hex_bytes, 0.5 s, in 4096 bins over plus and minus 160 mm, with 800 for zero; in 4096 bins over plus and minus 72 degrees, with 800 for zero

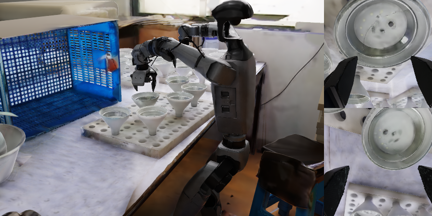R 105 397 1592, 1 100 0, -96 1 28, 81. L -73 436 1350, 6 96 27, -98 1 20, 66. Camera 590, 0 36 93, 100 0 0

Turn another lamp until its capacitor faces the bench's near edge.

80080080080080080000A8977CCA338068027E7013
